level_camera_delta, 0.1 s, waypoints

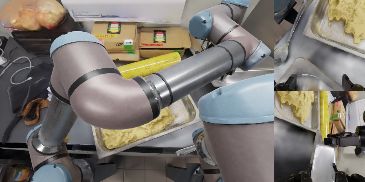R 457 515 271, -49 53 69, -16 -84 53, 40. L 331 570 355, 12 95 -30, -63 31 72, 88. Camera 769, -2 90 44, 100 3 0

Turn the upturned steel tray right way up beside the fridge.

R500506497502503508501 L499496511500499500500
